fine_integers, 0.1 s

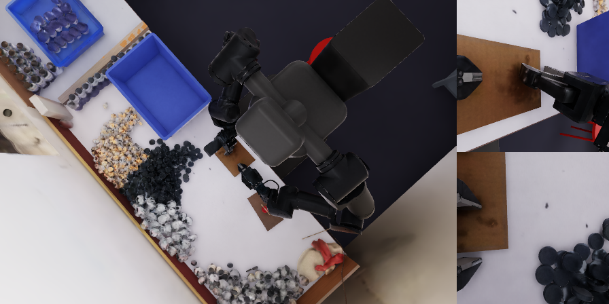R 183 -97 14, 35 5 -93, -4 -100 -7, 62. L 178 33 22, -1 -75 -66, -100 3 -1, 0. Camera 220 -10 1418, -3 -4 -100, -75 67 0
18280,-9672,1353,-30294,759,-5471,6176,17833,3327,2177,16897,-17445,7746,0

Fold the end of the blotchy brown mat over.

18280,-9672,1353,-30276,776,-5487,6014,17567,3660,1615,17070,-17449,7567,0
